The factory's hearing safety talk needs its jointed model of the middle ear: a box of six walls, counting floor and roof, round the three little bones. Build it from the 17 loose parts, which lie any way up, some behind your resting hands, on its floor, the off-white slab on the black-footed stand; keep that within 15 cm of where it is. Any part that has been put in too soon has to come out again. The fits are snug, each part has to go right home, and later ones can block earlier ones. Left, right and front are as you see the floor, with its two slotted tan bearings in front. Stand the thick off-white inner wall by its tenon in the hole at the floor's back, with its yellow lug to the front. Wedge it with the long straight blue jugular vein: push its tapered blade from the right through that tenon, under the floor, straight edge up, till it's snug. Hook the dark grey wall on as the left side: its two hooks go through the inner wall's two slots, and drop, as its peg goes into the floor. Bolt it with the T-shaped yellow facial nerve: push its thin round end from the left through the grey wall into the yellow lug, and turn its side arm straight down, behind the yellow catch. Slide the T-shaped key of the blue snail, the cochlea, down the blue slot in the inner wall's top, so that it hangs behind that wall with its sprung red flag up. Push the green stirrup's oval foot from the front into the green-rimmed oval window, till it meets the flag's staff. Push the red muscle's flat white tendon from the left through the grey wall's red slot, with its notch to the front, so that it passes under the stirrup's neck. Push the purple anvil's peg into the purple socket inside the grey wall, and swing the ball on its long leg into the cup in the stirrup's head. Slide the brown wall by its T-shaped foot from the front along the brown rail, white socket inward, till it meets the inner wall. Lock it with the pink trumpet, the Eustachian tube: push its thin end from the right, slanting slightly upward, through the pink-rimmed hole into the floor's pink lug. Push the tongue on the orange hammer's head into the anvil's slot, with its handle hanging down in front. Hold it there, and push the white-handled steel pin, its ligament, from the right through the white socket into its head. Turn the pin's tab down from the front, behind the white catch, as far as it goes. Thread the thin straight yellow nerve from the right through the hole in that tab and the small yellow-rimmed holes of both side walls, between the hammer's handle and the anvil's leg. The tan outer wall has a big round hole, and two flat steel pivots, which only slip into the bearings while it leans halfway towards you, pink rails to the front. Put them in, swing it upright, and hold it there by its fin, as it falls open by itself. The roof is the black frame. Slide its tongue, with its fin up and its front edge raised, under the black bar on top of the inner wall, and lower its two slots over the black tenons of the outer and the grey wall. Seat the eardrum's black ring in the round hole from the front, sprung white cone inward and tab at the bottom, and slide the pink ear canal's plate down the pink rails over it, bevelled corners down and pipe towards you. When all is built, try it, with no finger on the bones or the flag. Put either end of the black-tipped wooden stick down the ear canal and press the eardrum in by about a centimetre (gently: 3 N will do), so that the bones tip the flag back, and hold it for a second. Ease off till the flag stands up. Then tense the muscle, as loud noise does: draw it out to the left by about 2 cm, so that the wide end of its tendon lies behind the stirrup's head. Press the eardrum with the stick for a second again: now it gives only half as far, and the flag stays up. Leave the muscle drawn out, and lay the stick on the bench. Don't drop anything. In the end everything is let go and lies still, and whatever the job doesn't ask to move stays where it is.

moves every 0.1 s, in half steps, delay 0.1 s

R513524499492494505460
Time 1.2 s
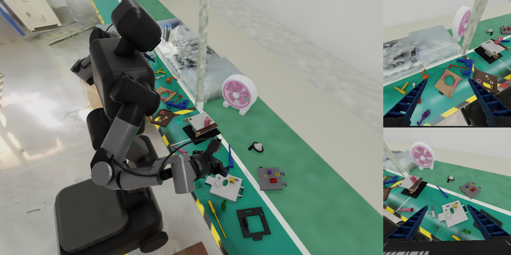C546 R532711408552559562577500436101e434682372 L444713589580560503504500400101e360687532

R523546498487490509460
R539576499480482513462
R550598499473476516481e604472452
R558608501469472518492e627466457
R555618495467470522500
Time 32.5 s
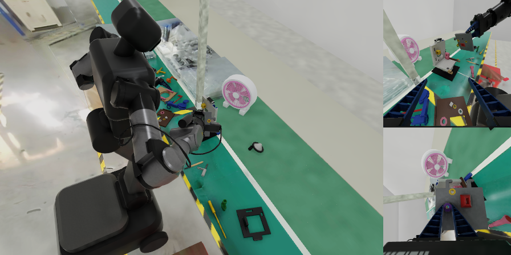C546 R512714475524547585494588453020e479655358 L467723530584528453451498413101e359688524

R410496597549472505490
R441520605549472501490
R463534607547474497490
R493538590535482496490
R508532574525488497490e523576583
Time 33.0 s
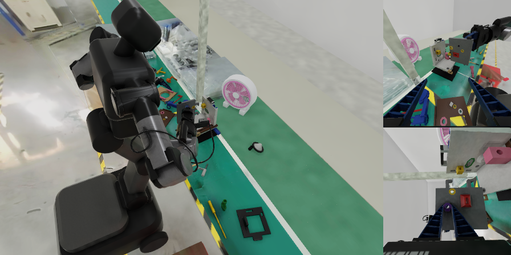C546 R497717498503508600498600492020e486676371 L467723530584528453451498413101e359688524

R527526550513494499490e516548560
R536522537
R523510519
R504500509
R496498502
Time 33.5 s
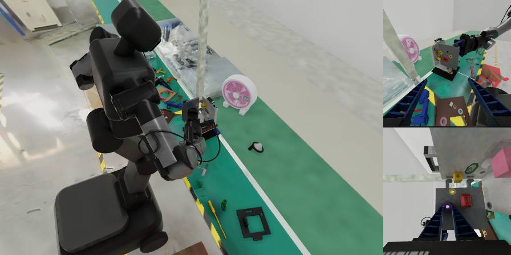C546 R502723508499501600500600499020e491686383 L467723530584528453451498413101e359688524

R496496502
R496496502
R496496502
R496496502
R496496502
R496496502
R496498502
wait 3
R502502501
R506506499501498498490
R511508502
R513504506
R512500507
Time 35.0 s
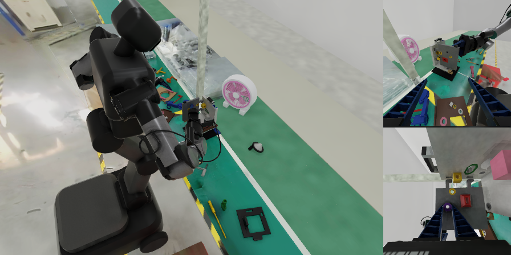C546 R503723508498500600500600500020e492686385 L467723530584528453451498413101e359688524

R512500507
R514502509
R514500509
R515500510
R514500509
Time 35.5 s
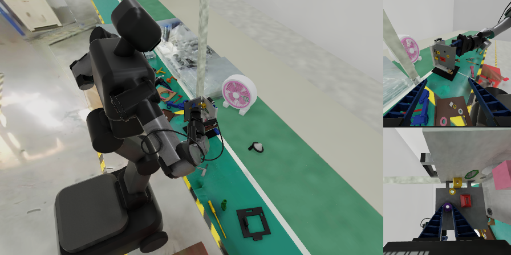C546 R506724510498500600500600500020e493686387 L467723530584528453451498413101e359688524

R514498509
R514498509
R514500509
R512502507
R507506504
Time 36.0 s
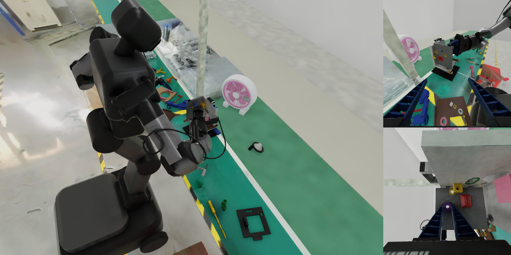C546 R509724512498500600500600500020e495687389 L467723530584528453451498413101e359688524

R503508502
R502510501
R500510500
R500512500
R500514500
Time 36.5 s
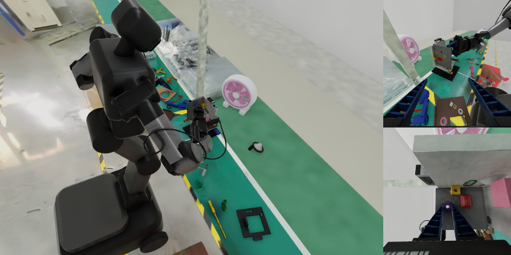C546 R510725512498499600500600501020e495687390 L467723530584528453451498413101e359688524

R500512500
R500506500
hold
hold
R500502500498500499519 L498508525503498492460
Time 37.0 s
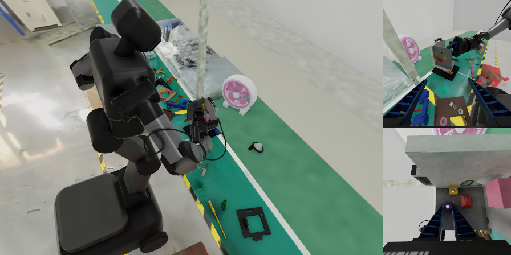C546 R510726512498500600500600500020e495688391 L467723530584528453451498413101e360688524

R500502500498500499519 L495514549505494484460
R501502477500500500516 L488522587506486475460
R501502451 L481526609508484469477
R504506427495500490500 L471526624504476472489
R506504419494498480500 L466520625500470474500e524514534
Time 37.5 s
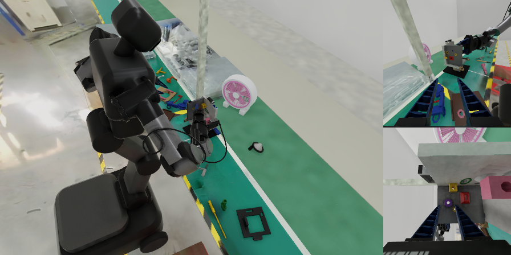C546 R509726507497499600502600501037e495685387 L463727548591513461460512409046e364692526

R510502421491496461500 L459514625494462484500e508502529
R511502427489494446500 L452512624486458491500
R512496425490492441500 L456504626479452499500
R513496423490492441500 L462498627472446506500
R513498420489492439500e478456453 L471498624471442512500
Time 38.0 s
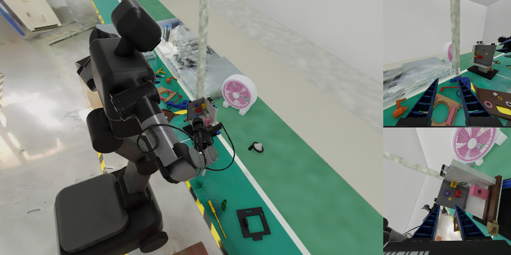C546 R511725488493508599543590495037e493675375 L453730580600502498497504400045e367694529

R513498420489490439500e472458454 L479502619471442515500
R514498419489492439500 L486514619476442516500
R514498419489492439500 L491526622482442517500
R509498418488490440500 L492542613487446518500
R510498417488490440500 L493552609494448517500e513506532
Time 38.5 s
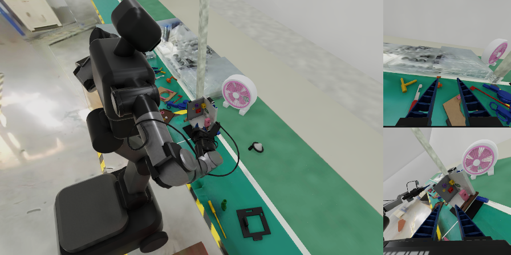C546 R514724469492521597586551496037e488663364 L448735613585521548551486415045e364692526

R510498417490490441500 L482566600497448519500
R509500418489490443500 L474578590498450522500
R508500432489492453500 L463578566494454525500
R505500444490494463500e469474482 L458572547489458524500
R503502469496498481500e476490489 L460566529483466523500
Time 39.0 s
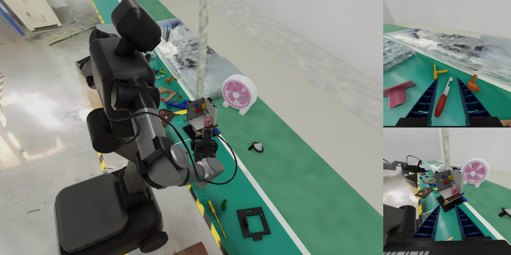C546 R516723450496532595600503503037e482652358 L439752637549537579586496449045e369694536

R503502488 L467558519480472520500
R500502496 L492544528487486513500
R499502497 L515536540495496504500e541506543
L515518529
L509504508
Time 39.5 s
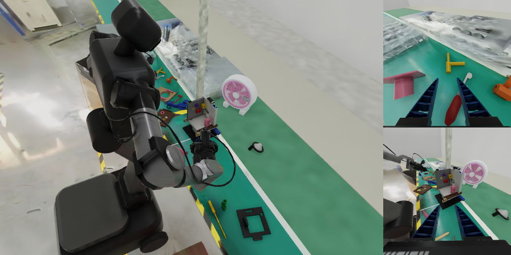C546 R516723448498533594600498503037e480651357 L434764645530550581593502464045e373691550

L503502499
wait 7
L508506514
L513514527498502499500
L516516531
L511516531
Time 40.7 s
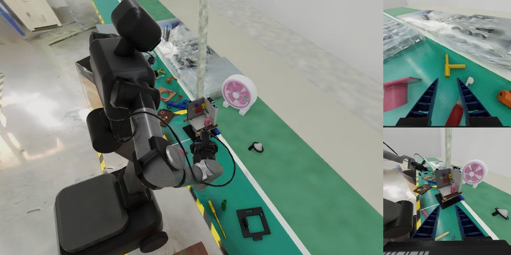C546 R517723448498533594600498503037e480651357 L436766649531551580593502463045e378692553

L512516529
L512516529
L507508519501498498460
L503500507501498498460
L499498502500498500469
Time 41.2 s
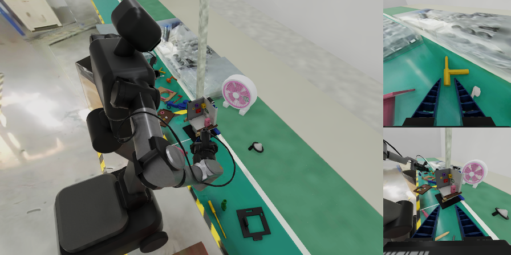C546 R517723448498533594600498503037e480651357 L439770655531551580593502463023e385694556

L499498502500498500486
L502498501500500500485
L502500501500500500485
L500482500
L500464500
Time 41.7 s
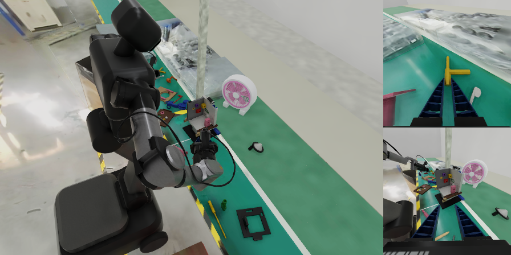C546 R517723448498533594600498503037e480651357 L439769655530551581593501464015e385693557

L498456499
L499460497
L498476499
L498492499
L497502498
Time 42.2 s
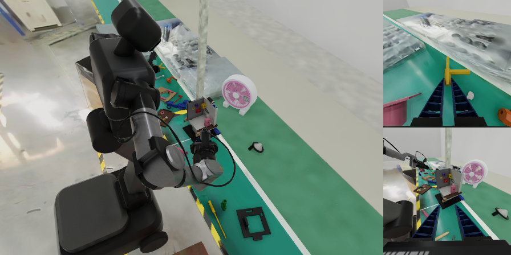C546 R517723448498533594600498503037e480651357 L439761655531551581593501464015e378687559

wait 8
L502480482504512498490
L504460467507524497490
L506440445511538498490
L514426429515548498490
L523428411515556498490
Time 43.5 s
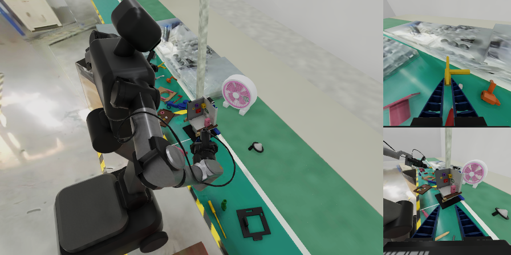C546 R517723448498533594600498503037e480651357 L442752646549545575583503444015e369684555

L531434406515560498490
L544446405517560499490
L551454404517560499490
L562464402518560497490
L565472404521560497490
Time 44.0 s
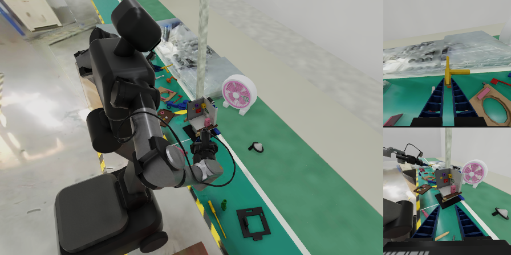C546 R517723448498533594600498503037e480651357 L454738619583536542540514409015e361683544

L571480403522560495490
L572484406522560495490
L571488403523560493490
L571492396525562494490e547526527
L567490391527558496490e544524523
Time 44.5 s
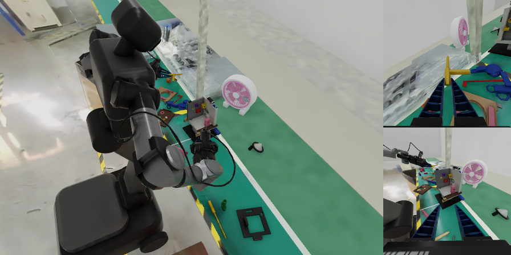C546 R517723448498533594600498503037e480651357 L472734593596528497488533407015e367687547

L564484391529556492490
L556482386526554493490
L550480387525550494490
L549480382527546496490
L547480381525542497490
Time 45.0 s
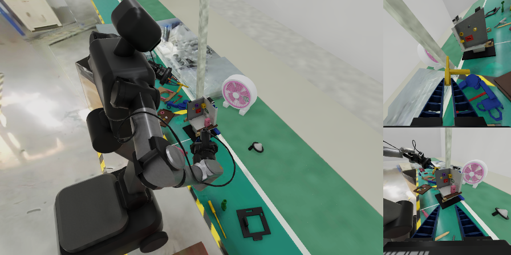C546 R517723448498533594600498503037e480651357 L486731564587529460451555433015e376690553

L547484385522536500490
L545488391520532498490e536512514
L546498423513522499490e544518509
L552502452506514499490
L552510485503506499490
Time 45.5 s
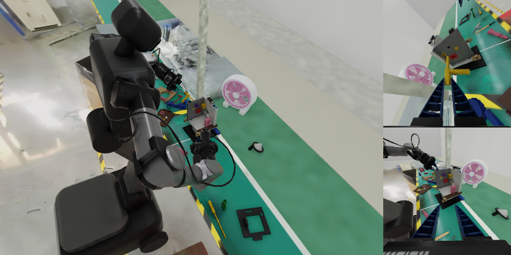C546 R517723448498533594600498503037e480651357 L497729540574537444436564458015e383692557

L549512501
L530508505
L512502500
hold
hold
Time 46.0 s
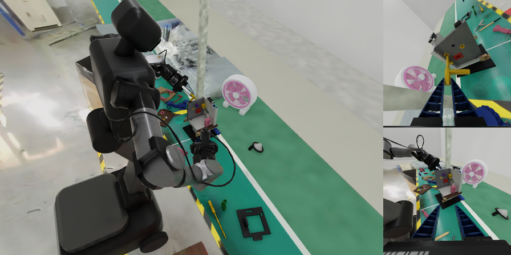C546 R517723448498533594600498503037e480650357 L505731539573537443436565459015e391694559

hold
L507500500
L513500499
L513500494501502498490
L511500493
L510500492
L509500489
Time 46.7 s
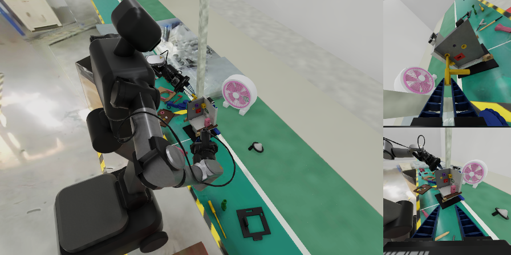C546 R517723448498533594600498503037e480650357 L507731538573537443436566460015e393695559

L509500486
L509498486
L507498488
L507498485
L507498485
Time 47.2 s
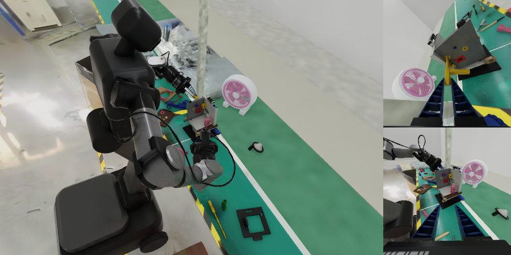C546 R517723448498533594600498503037e480650357 L509731536573537443436565460015e395696558

L509498486
L509498486
L510498485
L510498485
L510498485
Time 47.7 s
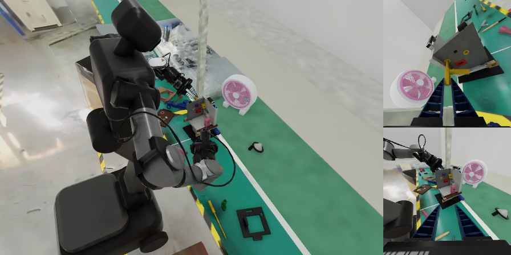C546 R517723448498533594600498503037e480650357 L511731532573537443436565460015e396696558

L510498485
L510498485
L510498485
L510498485
L508500484
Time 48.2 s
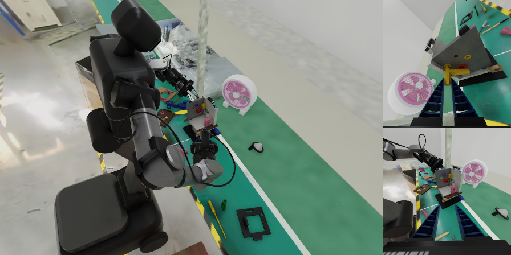C546 R517723448498533594600498503037e480650357 L513731529573537443436565460015e397697557

L508500484
L506500490
L503500495
hold
hold
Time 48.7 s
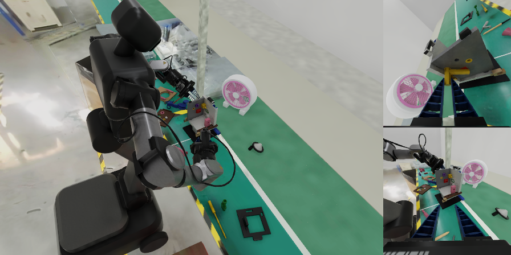C546 R517723448498533594600498503037e480650357 L514731527573537443436566460015e398698556

L501498498508500491490
L501498498516502479490
L501500498518500471490
L501500498517500470490
L498500499515500469490
L498500499515500469490
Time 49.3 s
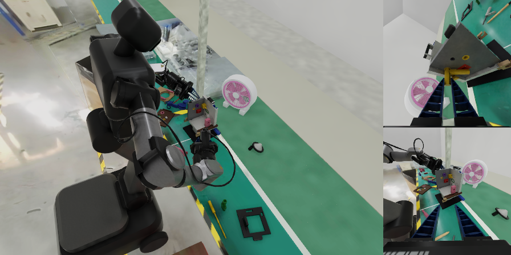C546 R517723448498533594600498503037e480650357 L515731527580528447452584473015e395701550

L498500499515498472490
L498500499515498472490
L498500499515500469490
L498502499515500469490
L498502499515500472490
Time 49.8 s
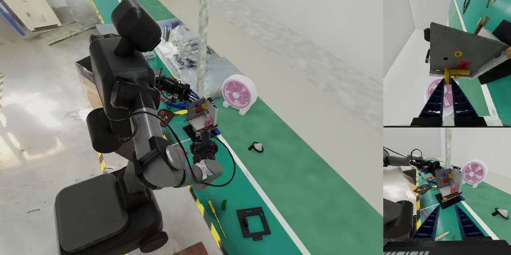C546 R517723448498533594600498503037e480650357 L515730527586513450479597489015e394705539

L498502499515500472490
L498502499515500472490
L498502499514500474490e518504495
L498502499507502485490e507500507
hold
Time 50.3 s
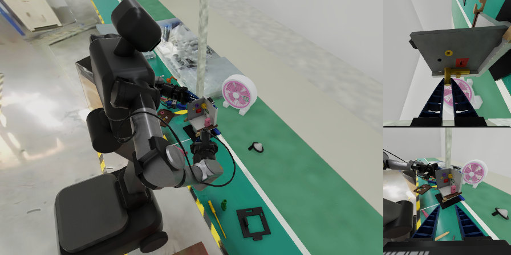C546 R517723448498533594600498503037e480650357 L515730527587498452504600502015e397707532

hold
hold
hold
L498502499502500501519
L498502499502500501519
L498502499500500500516
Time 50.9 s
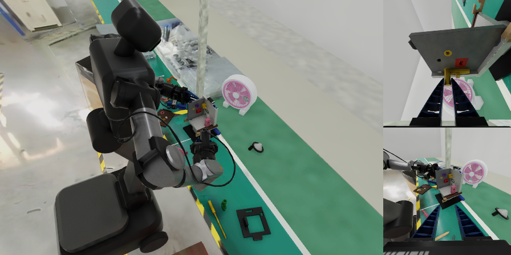C546 R517723448498533594600498503037e480650357 L515730526587497451505600503024e398707533

L499500502
hold
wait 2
L477500514
L455500526
L440508542493498512500
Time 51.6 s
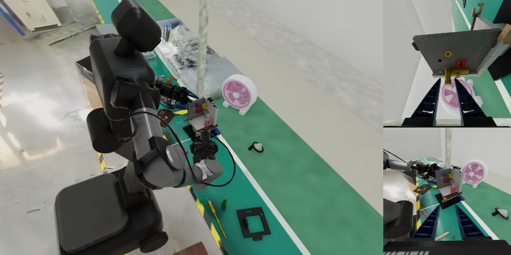C546 R517723448498533594600498503037e480650357 L512730527587497450505600503033e396707534

L438510549483496523500
L444514547472494537500
L450518542466494547500e440460550
L446520537463494550500e439452556
L439520537462492552500
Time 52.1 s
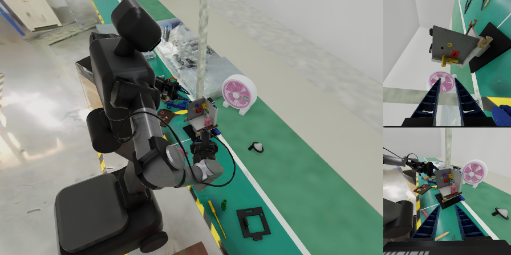C546 R517723448498533594600498503037e480650357 L498733539588512453476595478033e382700542

L434520541464488553500
L433518543464486553500
L435518542465484551500
L440518542467482552500
L445518538467480552500
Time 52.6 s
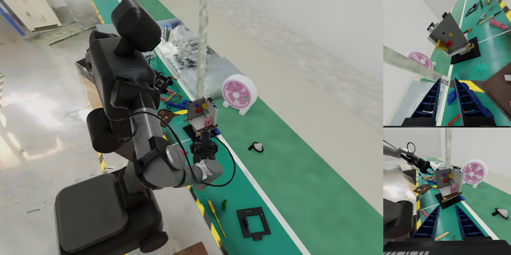C546 R517723448498533594600498503037e480650357 L482738550582537456443560444033e371684556

L450516537467478552500e491434551
L456518532468478553500e506436551
L464516531470478552500
L471516524471476550500
L471516520471476553500
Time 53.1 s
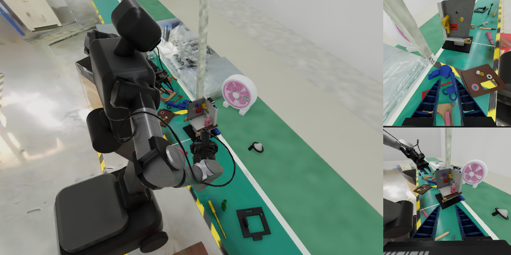C546 R517723448498533594600498503037e480650357 L471742559568560457442508419033e371667570

L474524507473478549500
L481530500476478546500
L501540484485488528500
L524542477496498507500
L520526480
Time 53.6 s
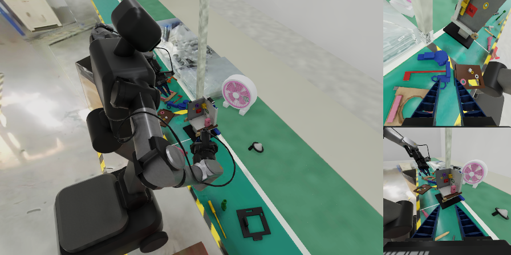C546 R517723448498533594600498503037e480650357 L468750559552572454460473412033e380660579

L507508493
hold
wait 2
L510514492
L520526484
L523526479
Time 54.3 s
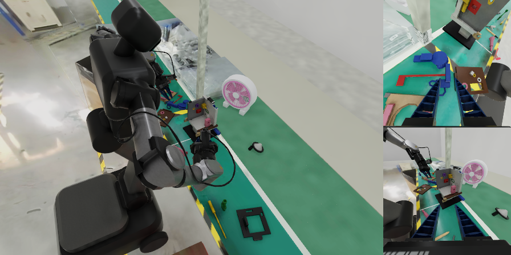C546 R517723448498533594600498503037e480650357 L470754556552572454460473413033e383665578

L521524482
L520524484
L520524484
L520522484
L518522483
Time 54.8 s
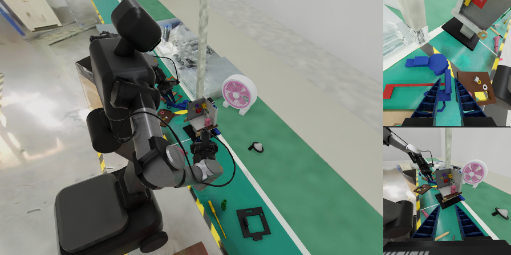C546 R517723448498533594600498503037e480650357 L475760552552572454460472413033e387671577

L512514489500500500466
L503506495499500502467
L500500500500500500480
L500500500500500500484
L500500500500500500484
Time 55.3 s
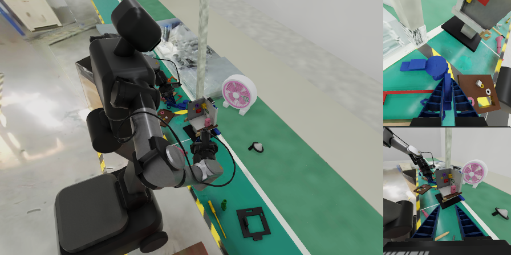C546 R517723448498533594600498503037e480650357 L477762550552572454460472413016e389673577

L500500500500500500484
L500484500
L500466500
L502454501
L503452502
L502472501
L502490501
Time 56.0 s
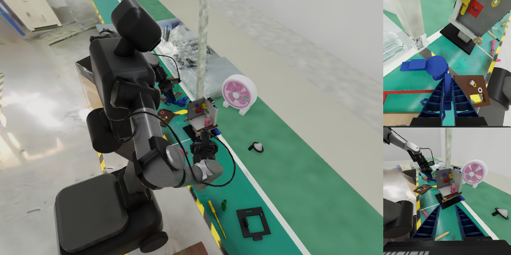C546 R517723448498533594600498503037e480650357 L477755550551572454460472413016e387668579

L502496501
L504496500
L504496500
L504496500
L503496502
L503496502
L503496499
L503496499
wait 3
L491476506499512497490
L479454510496524495490
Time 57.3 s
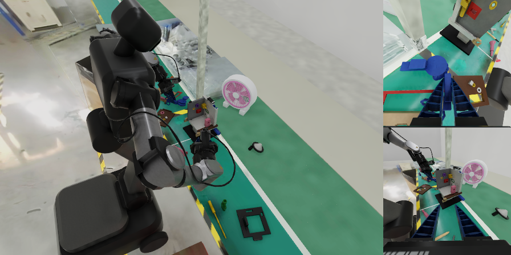C546 R517723448498533594600498503037e480650357 L477753550551572452458472414016e387666579

L469430500504536490490
L463416479514546485490
L468402449519550481490
L475400435519548481490
L485396427515544481490e495438508
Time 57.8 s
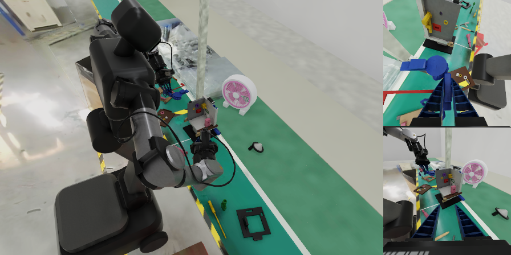C546 R517723448498533594600498503037e480650357 L470733544540571442427486433016e385654582

L493396429513540480490e498448506
L502394433508536479490
L507392436505534482490
L518390442506538475490
L525388445506542468490
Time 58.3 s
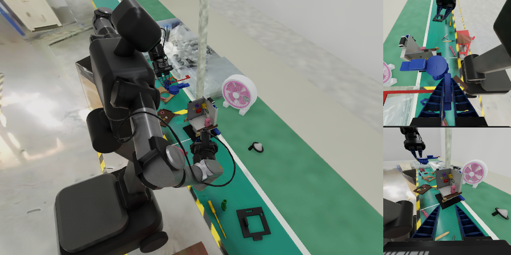C546 R517723448498533594600498503037e480650357 L470706526531570436408506462016e387642585

L532408457510544459490
L538428467513544454490
L536456480518540452490
L535478486524538451490
L531496492527536453490e528542501
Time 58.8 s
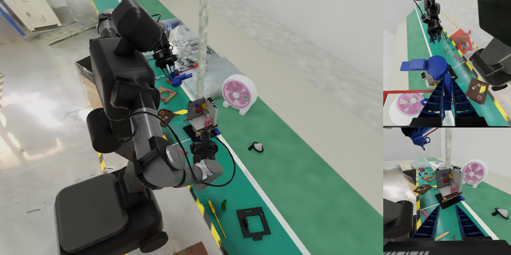C546 R517723448498533594600498503037e480650357 L478688518532567433410544501016e395645587

L532504494526534455490e524546499
R500480514503502502488 L534508498528532456490
R499460528508502505488 L535514501530530457490
R496432547515502510492 L542516501531530458490
R495416561520502513500 L546518503534528458490
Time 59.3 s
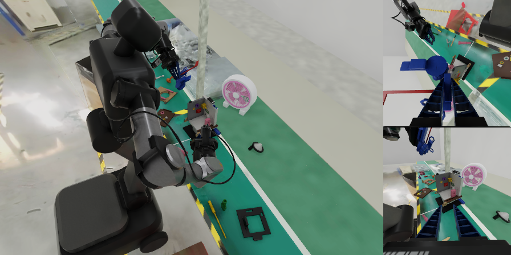C546 R517717452498529596600501502027e480649357 L487689518541569441441570541016e401653587

R494404569525502513500 L558514506538528458490
R494400572525502513500 L565514506540528459490
R493398574525502513500 L581502511542526463490e570528495
R493398571525502513500e493526503 L591496513545522467490
R495422568518502509500e497538505 L583486510537516476490
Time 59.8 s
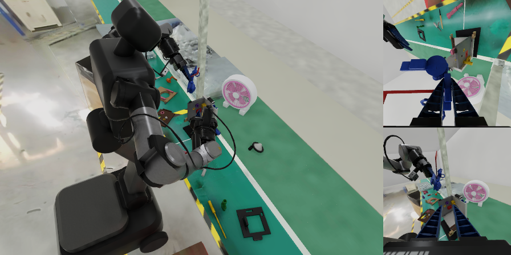C546 R515694469498509600599515500026e481649357 L505692521555571456481562576016e412659586

R499442566515502502500 L564486507529510485490
R496468562509500501500 L536490504516504494490
R496486559 L510498499
R496494536
R497494512 L500504500
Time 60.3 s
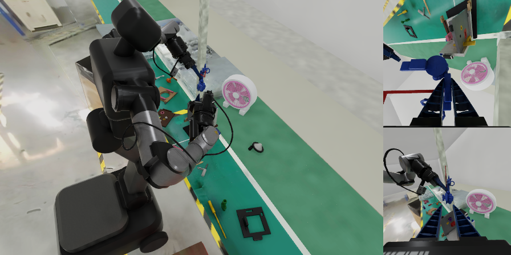C546 R515684484500501600598518500026e484657360 L516689523560572465491549587016e424659585

L500504500
L498504499
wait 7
R499500516
R497502531501500503500
R496500540
R498498541
